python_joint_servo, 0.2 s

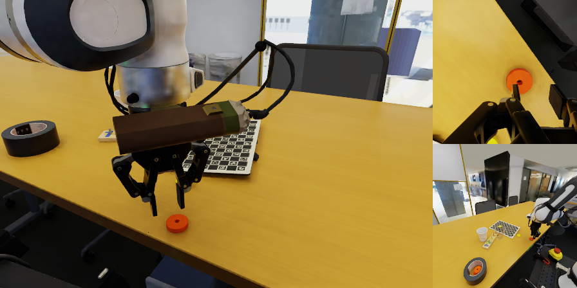R joints -9 -14 -22 -166 -12 153 -65, 300 -162 51, -1 0 -100, -70 71 1, 40. Camera -6 -369 332, 83 34 -44, 37 -93 -1
arm.servo_j([-0.152, -0.244, -0.390, -2.902, -0.202, 2.676, -1.138])
arm.gripper.move(0.040)

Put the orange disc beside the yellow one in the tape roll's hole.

arm.servo_j([-0.140, -0.212, -0.406, -2.874, -0.181, 2.689, -1.169])
